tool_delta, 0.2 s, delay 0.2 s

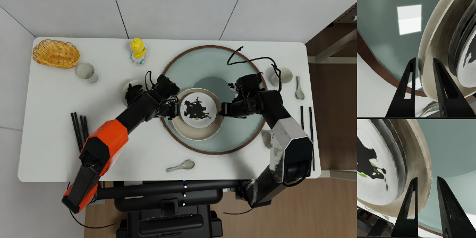R 214 804 160, -41 91 0, 91 41 0, 19. L 16 806 161, 41 91 1, 91 -41 1, 20. Camera 853, 5 98 17, 100 -5 0

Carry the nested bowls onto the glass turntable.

R500469457503506510530 L492491439501499499540
